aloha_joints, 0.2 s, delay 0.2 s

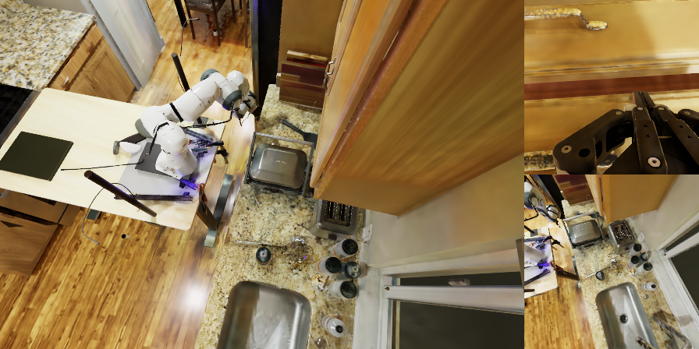R joints 56 78 13 -79 -96 138 146, 322 565 -172, 60 3 -80, 3 100 6, 0. Camera 542 -507 1355, -9 39 -92, 98 22 0
[0.978, 1.365, 0.222, -1.388, -1.675, 2.412, 2.555, 0.00]

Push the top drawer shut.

[0.973, 1.362, 0.208, -1.386, -1.681, 2.419, 2.516, 0.00]
